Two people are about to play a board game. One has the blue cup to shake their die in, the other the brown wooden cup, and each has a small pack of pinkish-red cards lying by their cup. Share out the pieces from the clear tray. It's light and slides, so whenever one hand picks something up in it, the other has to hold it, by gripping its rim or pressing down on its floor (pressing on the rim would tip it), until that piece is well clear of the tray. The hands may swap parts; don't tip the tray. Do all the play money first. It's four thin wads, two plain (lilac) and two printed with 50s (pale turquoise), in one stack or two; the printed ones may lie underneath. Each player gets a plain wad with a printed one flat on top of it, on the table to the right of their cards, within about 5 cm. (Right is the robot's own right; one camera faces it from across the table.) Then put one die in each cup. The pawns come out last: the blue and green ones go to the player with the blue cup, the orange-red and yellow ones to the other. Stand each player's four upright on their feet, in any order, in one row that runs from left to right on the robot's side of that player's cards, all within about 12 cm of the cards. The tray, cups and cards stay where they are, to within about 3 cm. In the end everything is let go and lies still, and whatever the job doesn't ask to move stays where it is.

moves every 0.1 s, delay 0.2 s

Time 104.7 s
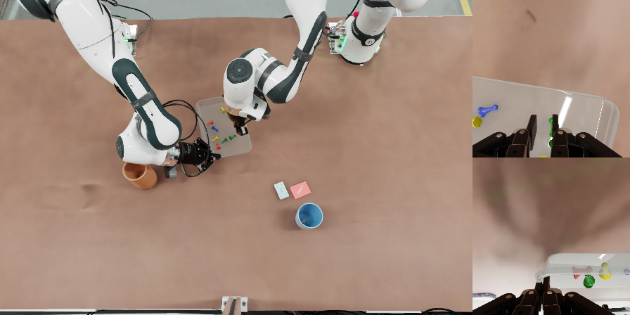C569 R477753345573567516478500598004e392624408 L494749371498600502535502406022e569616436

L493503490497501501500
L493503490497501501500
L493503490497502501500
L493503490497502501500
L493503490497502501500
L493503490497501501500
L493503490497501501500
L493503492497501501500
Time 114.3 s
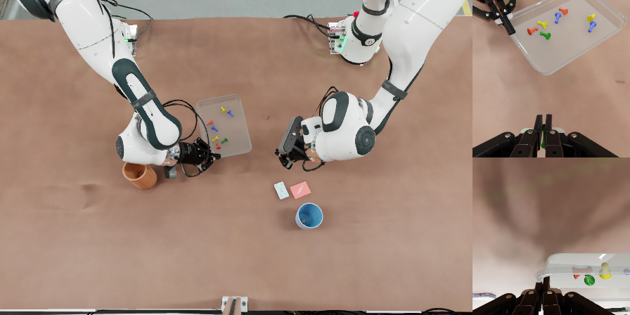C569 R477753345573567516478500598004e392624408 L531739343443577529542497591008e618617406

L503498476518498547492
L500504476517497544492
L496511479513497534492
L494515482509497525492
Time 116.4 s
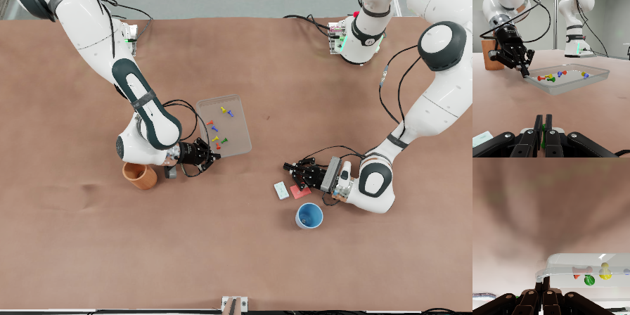C569 R477753345573567516478500598004e392624408 L535751336411515543543500590007e639663387

L501498501501499500511
L500498501
L500497501
L500497502
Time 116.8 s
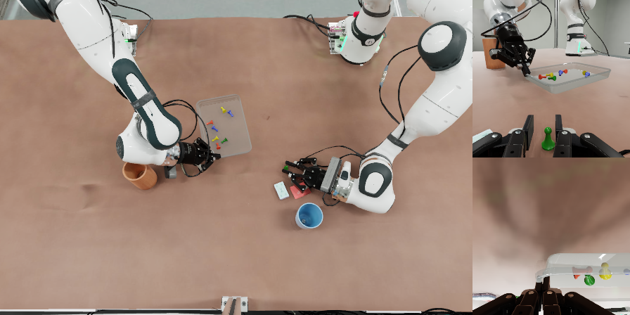C569 R477753345573567516478500598004e392624408 L535752335411515542543500590029e640663387

L500497502
L500497502
L500497502
L500497502
L500492502
L500487502
L501477503
L501469505
L497464509499500496500
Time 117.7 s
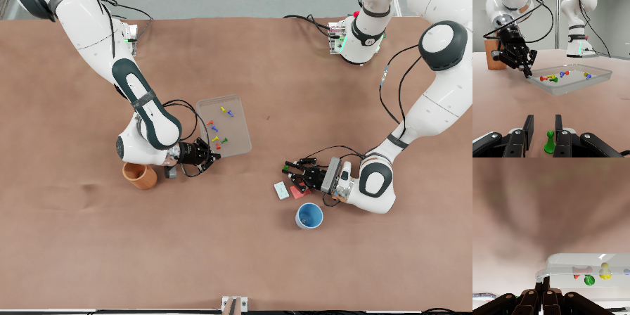C569 R477753345573567516478500598004e392624408 L535750335410514542542500591029e640662388

L493462513497500492500
L480469520492500482500
L469477527489501475500
L460487534487499468500
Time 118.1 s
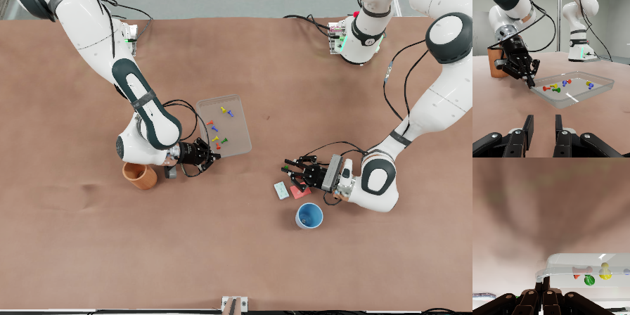C569 R477753345573567516478500598004e392624408 L533742334410516540541501591029e640656389

L456496539485497463500
L455501539486490460500
L458502538486484459500
L461501535489475459500
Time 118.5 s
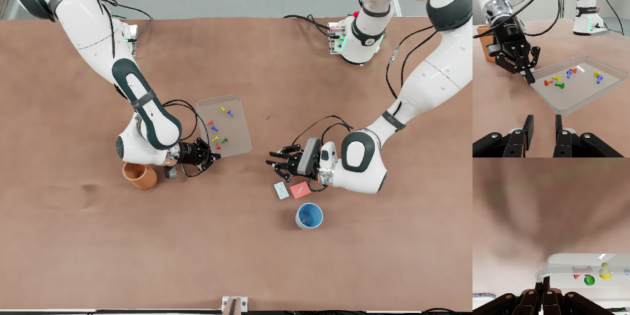C569 R477753345573567516478500598004e392624408 L515739341420550533538501592029e628634395

L468500531491471461500
L483497521493476471500
L489495514495479474500
L496493504497482479500
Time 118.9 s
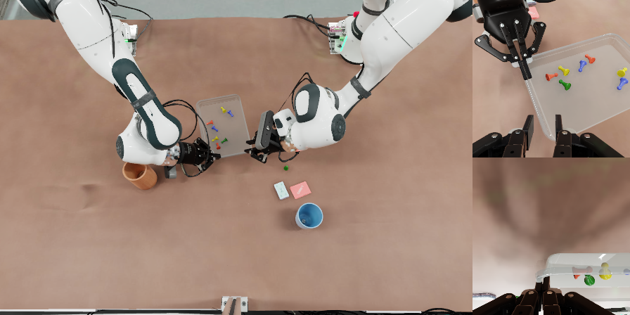C569 R477753345573567516478500598004e392624408 L499741352440579510514498599029e606618406

L495496501498481478500
L492494500498482480500
L481494504500480479500
L481491504501482482500
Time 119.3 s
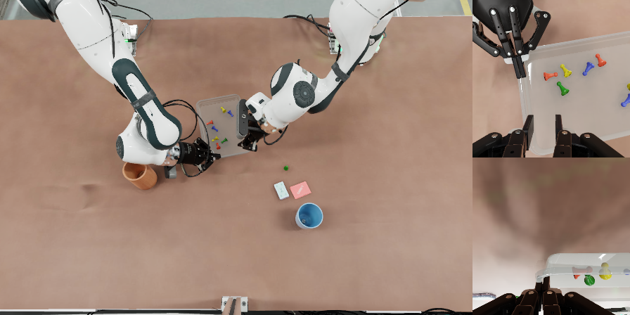C569 R477753345573567516478500598004e392624408 L495743356459591500496498600029e590613418

L474492506503478478500
L480492501502483483500
L477500499503482481500
L474509498504481481500
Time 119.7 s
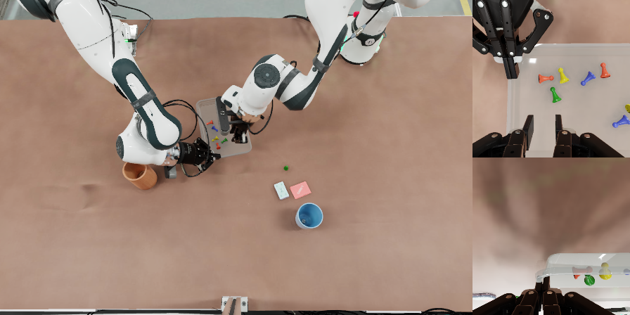C569 R477753345573567516478500598004e392624408 L488742362479598497476498597029e577614427

L478515494503484484500
L480517491501488489500
L487515488500494494500
L494510488499497496500
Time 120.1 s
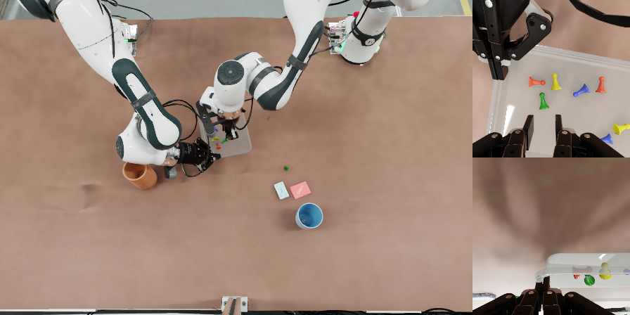C569 R477753345573567516478500598004e392624408 L483746365494600500462498593029e569620429

L498501488499498497500
L499494490
L499489491
L499488492
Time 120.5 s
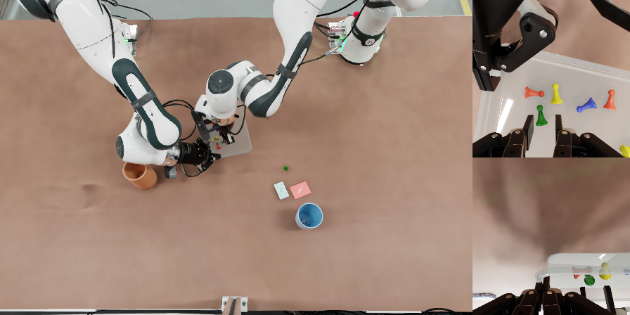C569 R477753345573567516478500598004e392624408 L481753365497600501459498591029e564626428

L499488493
L499488493
L499488493
L499488493
L499489493
L499489493
L499490494
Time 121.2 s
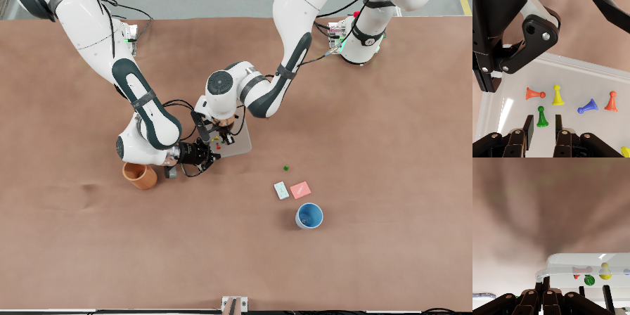C569 R477753345573567516478500598004e392624408 L481753364497600501459498591029e564626428

L499492496
L499493497
L499494498
L499495499
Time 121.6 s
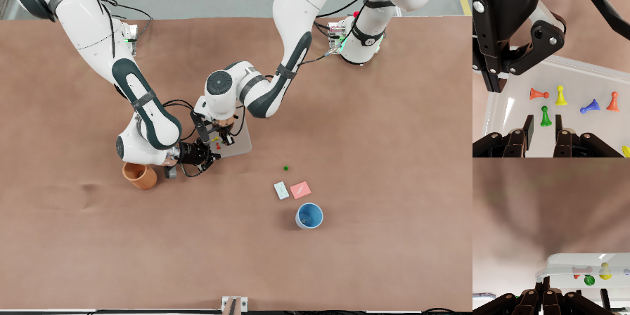C569 R477753345573567516478500598004e392624408 L481752363498600500458499591029e564626428

L500497500
hold
hold
hold
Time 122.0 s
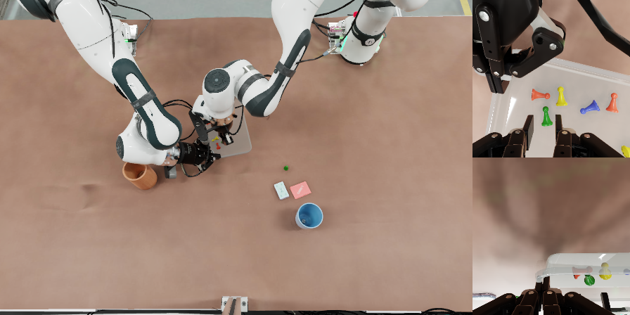C569 R477753345573567516478500598004e392624408 L480750362499600499458500591029e563627429

L501504500
L500508501
L500513501501500499500
L500518501
L499518500
L497517499
L496513498500500500500
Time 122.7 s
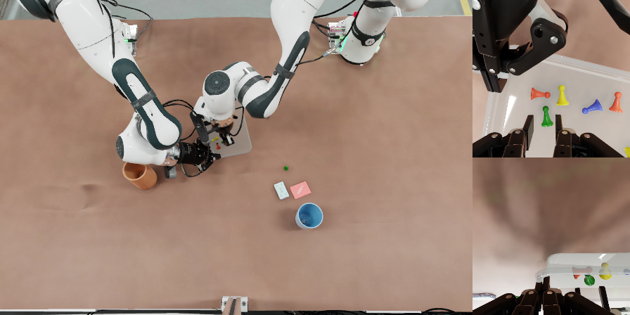C569 R477753345573567516478500598004e392624408 L481753363500600500458500591029e563628428

L495510498
L495506498
L496504498
L496502499
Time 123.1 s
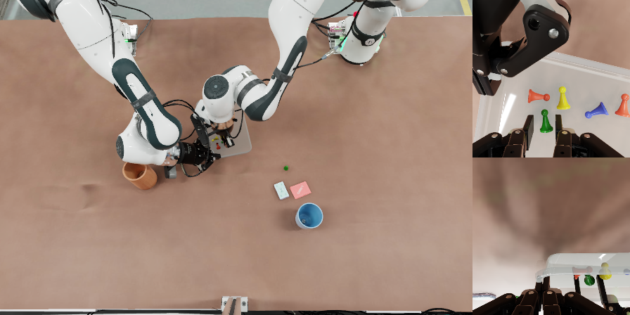C569 R477753345573567516478500598004e392624408 L481757363501600500458500591029e562630427

L497501499
L497501499
L497502499
L498502499
L498502499
L498502499
L498502499
L498502499
L498501499
L498501499
L498501500
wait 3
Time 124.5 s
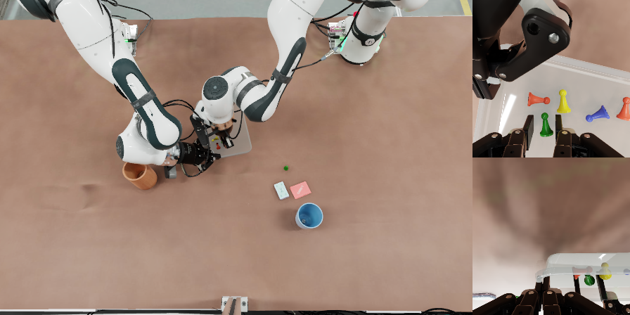C569 R477753345573567516478500598004e392624408 L481758363501600500458500591029e561631427

hold
hold
hold
L499499501501500500470
L500499501501500500470
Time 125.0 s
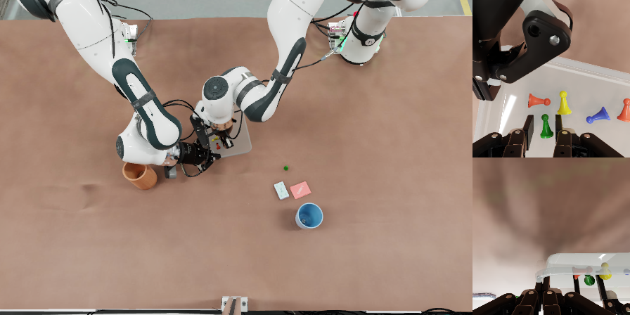C569 R477753345573567516478500598004e392624408 L481758362500600500458500591029e561631427

L500500501501500500472
L500500501501500500485
L500500501501500500485
L500500501501500500485
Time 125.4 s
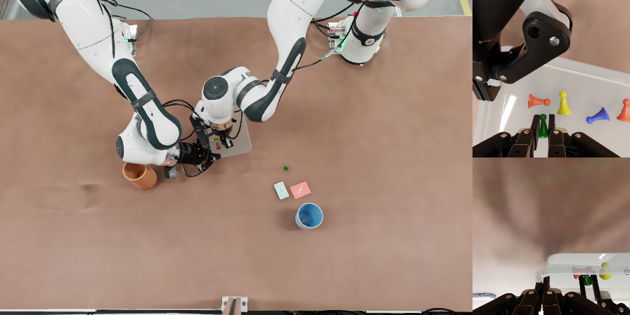C569 R477753345573567516478500598004e392624408 L481758362500600500458500591014e561631427

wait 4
L501494501
L501489501
L501477500
L502466501
L509457499499504503490
L517451497498507507490
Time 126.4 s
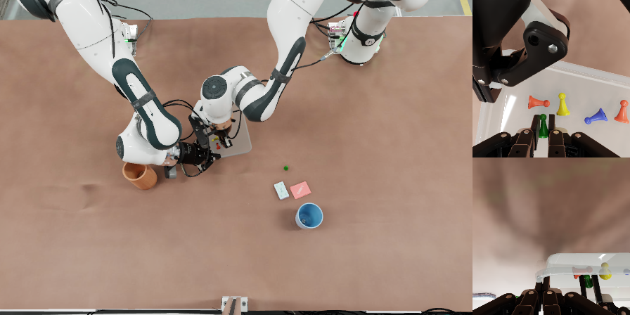C569 R477753345573567516478500598004e392624408 L480756362500600500458500591014e562630427

L535455492495516515490
L550462489493523522490
L560476491495527526490
L558485498496522521490
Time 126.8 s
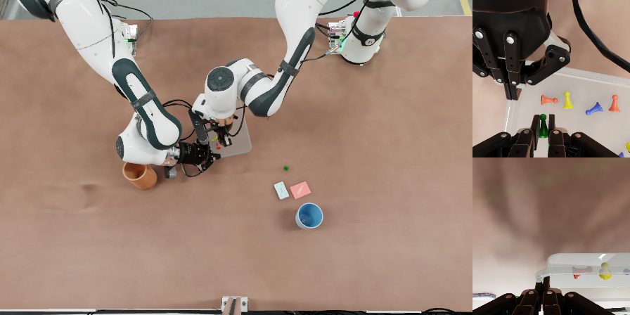C569 R477753345573567516478500598004e392624408 L480744357491599496466500594014e567623427

L556491500497521520490
L543492503496518517490
L540495502497519519490
L535494500497517517490
